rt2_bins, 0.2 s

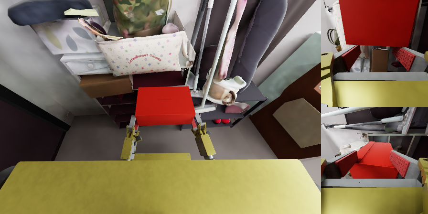R 353 -189 60, 96 21 17, 17 2 -99, 72. L 343 135 60, 98 -11 18, 18 -1 -98, 73. Base. Camera 63 -2 596, 56 0 -83, -1 -100 0

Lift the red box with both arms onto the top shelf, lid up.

0 128 128 128 128 128 128 35 128 128 128 128 128 128 33 128 128 130
